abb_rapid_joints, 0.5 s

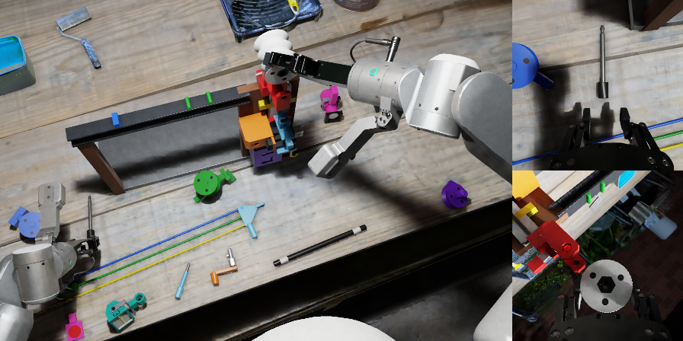R joints 97 60 -63 -107 -11 -16 62, 509 -143 465, 72 48 -51, 3 71 71, 56. L joints -52 65 62 -103 -112 53 43, 476 308 68, 43 -6 -90, -14 -99 0, 35. Camera 119 34 1067, 37 -12 -92, -31 -95 0
T_ROB_R: MoveAbsJ [96.8,60.0,-63.0,-106.8,-11.0,-15.8,62.2], vmax, fine, tool0;
T_ROB_R: g_MoveTo 55.8;
T_ROB_L: MoveAbsJ [-52.1,65.0,61.9,-102.5,-111.8,53.1,43.2], vmax, fine, tool0;
T_ROB_L: g_MoveTo 35.5;

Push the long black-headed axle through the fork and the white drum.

T_ROB_R: MoveAbsJ [96.9,60.2,-63.1,-106.8,-10.9,-15.8,62.0], vmax, fine, tool0;
T_ROB_R: g_MoveTo 15.1;
T_ROB_L: MoveAbsJ [-45.0,68.8,63.7,-106.2,-97.4,37.6,32.4], vmax, fine, tool0;
T_ROB_L: g_MoveTo 35.8;
